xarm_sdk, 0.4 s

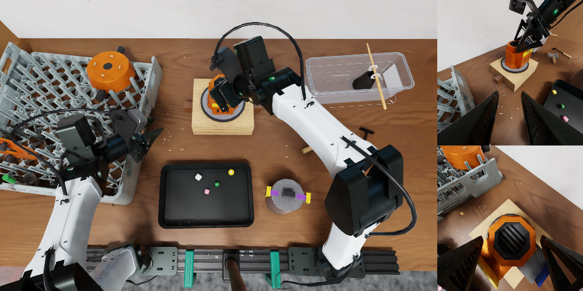R 457 24 164, 46 45 -76, 70 -71 1, 89. L 329 203 179, 63 -68 -37, -73 -68 1, 34. Camera 64 35 789, 33 1 -94, 1 -100 0
right.set_servo_cartesian([457.4, 23.6, 164.2, 179.3, -40.1, 45.2])
right.set_gripper_position(844)
left.set_servo_cartesian([329.2, 202.6, 178.5, 179.0, -68.0, -46.0])
left.set_gripper_position(319)

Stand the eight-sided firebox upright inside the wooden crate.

right.set_servo_cartesian([457.9, 22.7, 164.3, 179.9, -40.2, 44.2])
right.set_gripper_position(448)
left.set_servo_cartesian([329.2, 202.5, 178.7, 179.0, -68.0, -46.0])
left.set_gripper_position(329)
